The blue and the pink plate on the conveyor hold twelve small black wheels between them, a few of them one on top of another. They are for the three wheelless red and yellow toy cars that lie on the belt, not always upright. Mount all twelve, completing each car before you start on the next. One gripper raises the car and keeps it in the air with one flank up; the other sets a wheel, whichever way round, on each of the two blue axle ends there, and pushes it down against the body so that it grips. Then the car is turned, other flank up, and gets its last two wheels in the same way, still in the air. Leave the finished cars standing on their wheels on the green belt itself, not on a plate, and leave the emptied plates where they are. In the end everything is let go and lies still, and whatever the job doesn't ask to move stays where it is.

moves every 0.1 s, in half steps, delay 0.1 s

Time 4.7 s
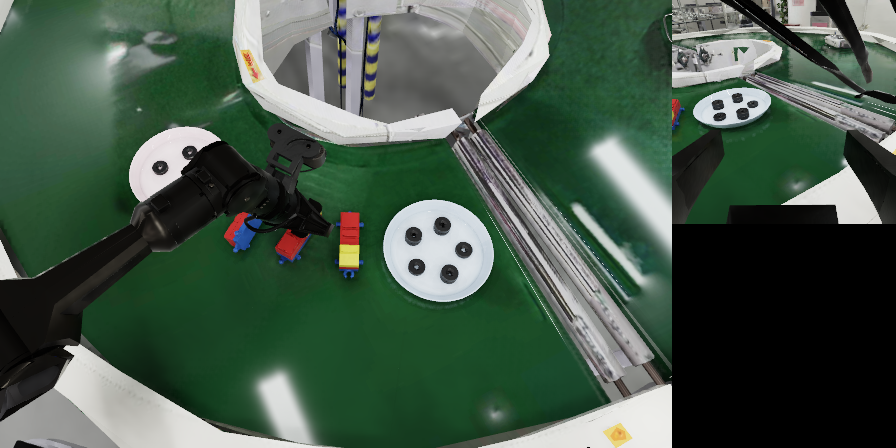C565 R544661250530518594405496531086 L482674339518592534412500548055

hold
hold
hold
hold
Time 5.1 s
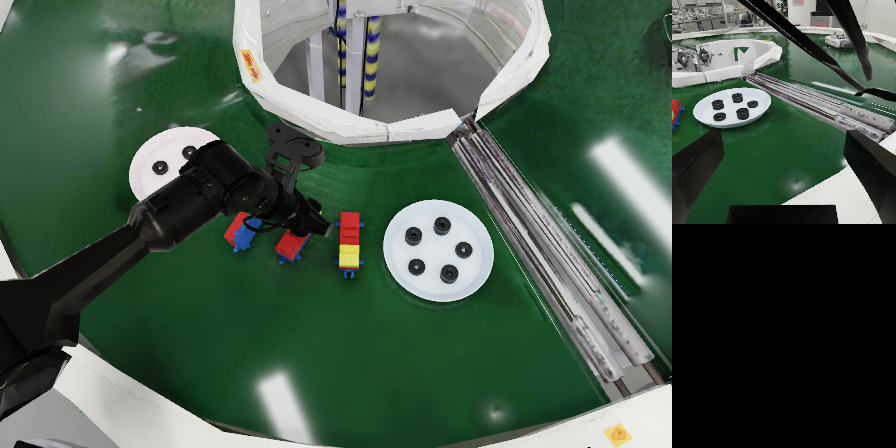C565 R544661250530518594405496531086 L482674338518592534412500548055

L501514498
L501528498
L502540499
L503544503
L503544503
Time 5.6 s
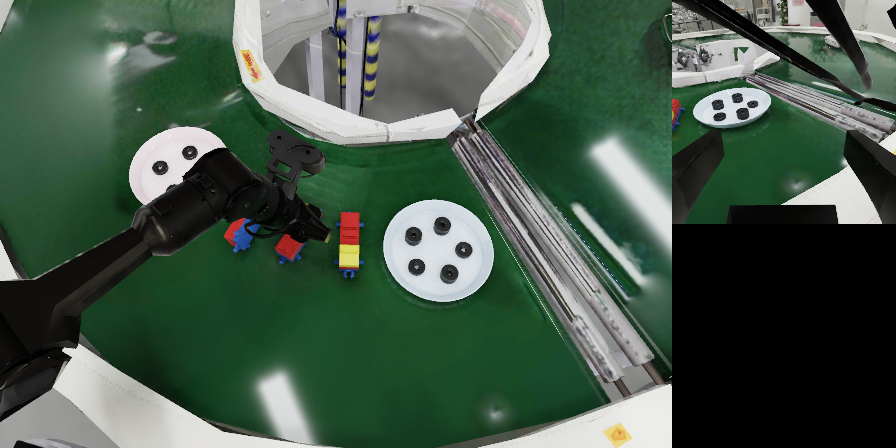C565 R544661250530518594405496531086 L482678338518593533412500548055

L503546503
L503536503
L504536505
L501536504
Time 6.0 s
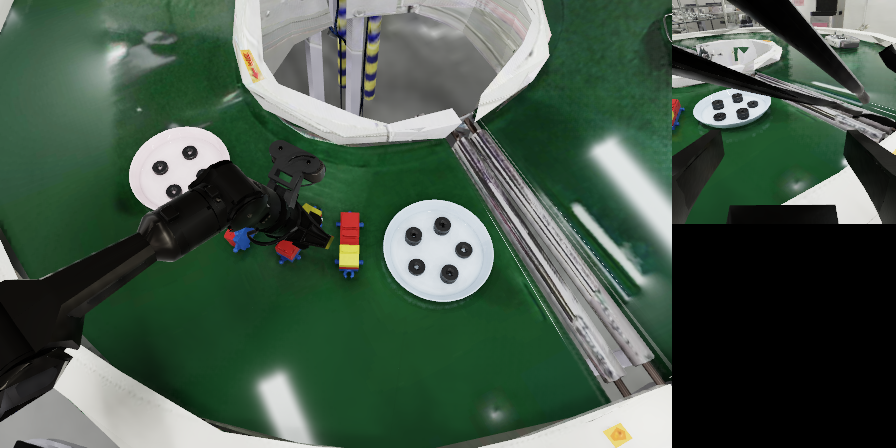C565 R544661250530518594405496531086 L482683337519592533412501548055

L501536504
L501530504
L501528504
L501526504
